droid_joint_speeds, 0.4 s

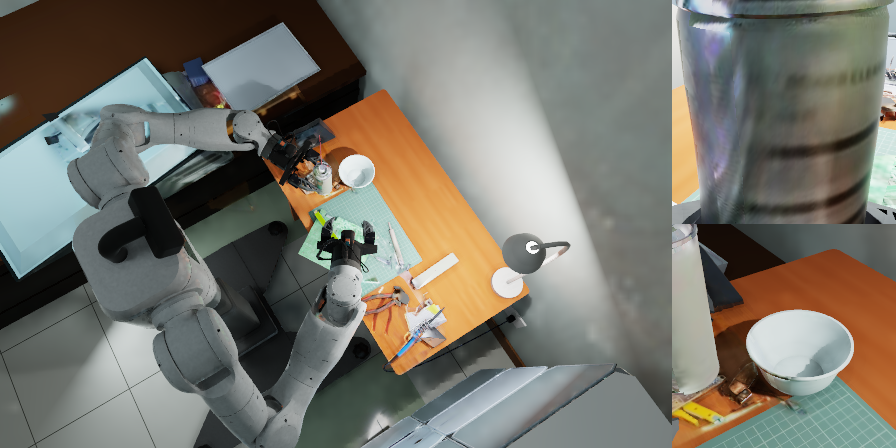R joints -91 -48 74 -118 27 33 29, 415 -62 174, 51 72 -47, 81 -58 -1, 78. L joints 81 -40 -55 -89 -39 -10 -39, 428 98 119, 44 -87 -23, -89 -45 0, 50. Camera 193 -372 1393, 15 26 -95, 86 -51 0

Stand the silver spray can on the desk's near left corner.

[-0.75, -0.32, 0.45, -0.51, 0.01, 0.57, -0.96, 0.11, 0.78, 0.54, -0.40, -0.13, -0.40, -0.47, 0.30, 0.90]
